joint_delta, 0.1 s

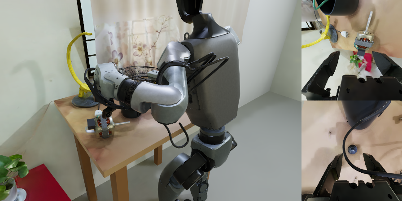R joints -73 -42 70 -7 30 34 46, 226 9 41, -13 54 -83, 98 21 -2, 49. L joints 48 47 65 -28 8 -34 -63, 138 303 139, 56 -12 -82, -79 21 -57, 80. Camera -402 533 461, 69 -55 -47, -62 -78 0

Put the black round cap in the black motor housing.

R517562522560474486474501 L500500500500500500500501
